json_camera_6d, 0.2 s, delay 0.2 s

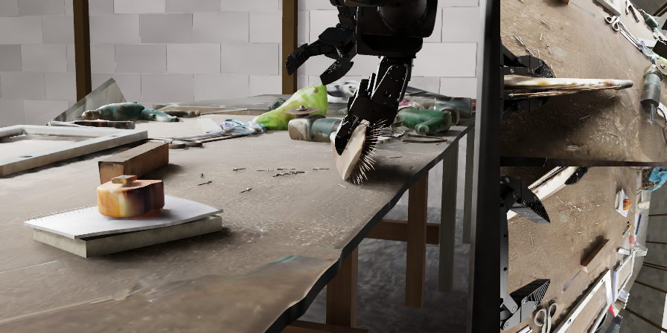R 117 -199 1689, -66 64 -38, -67 -28 69, 101. L 193 -34 1463, -27 64 72, 93 36 3, 19. Camera 243, 0 -99 -16
{"right": {"position": [0.117, -0.199, 1.689], "rotation": [-0.336, -0.711, -0.617, -0.668, -0.282, 0.689], "gripper": 0.101}, "left": {"position": [0.193, -0.034, 1.463], "rotation": [0.245, -0.680, 0.691, 0.931, 0.363, 0.026], "gripper": 0.019}}

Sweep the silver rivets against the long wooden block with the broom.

{"right": {"position": [0.117, -0.199, 1.689], "rotation": [-0.335, -0.710, -0.619, -0.668, -0.284, 0.688], "gripper": 0.100}, "left": {"position": [0.160, -0.032, 1.465], "rotation": [0.248, -0.679, 0.691, 0.930, 0.366, 0.026], "gripper": 0.000}}
